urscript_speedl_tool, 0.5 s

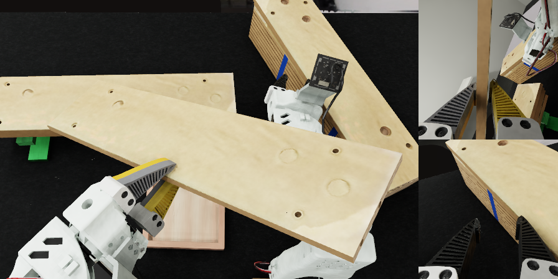R 146 474 319, 7 42 91, 98 16 -15, 26. L -28 337 118, 63 4 77, 34 88 -33, 8. Camera 573, 3 90 43, 100 -3 0

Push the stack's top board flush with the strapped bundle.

speedl(in_tool([0.000, 0.000, -0.001, -0.04, 0.01, 0.02]), a=5) # right
rq_move(196) # right
speedl(in_tool([0.000, 0.000, -0.001, -0.03, -0.02, 0.00]), a=5) # left
rq_move(255) # left
